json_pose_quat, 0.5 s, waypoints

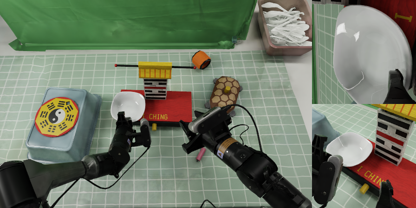R 254 -110 261, 70 51 -50, 59 -81 0, 47. L 319 85 81, 77 -5 -64, -64 -12 -76, 18. Camera 6 -30 848, 45 2 -89, 2 -100 -2
{"right": {"position": [0.254, -0.110, 0.261], "rotation": [0.155, -0.823, -0.270, -0.476], "gripper": 0.047}, "left": {"position": [0.319, 0.085, 0.081], "rotation": [0.267, -0.669, 0.609, -0.332], "gripper": 0.018}}

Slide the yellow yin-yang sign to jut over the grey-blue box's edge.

{"right": {"rotation": [0.155, -0.823, -0.269, -0.476], "gripper": 0.048}, "left": {"position": [0.296, 0.129, 0.119], "rotation": [0.221, -0.705, 0.592, -0.322], "gripper": 0.013}}
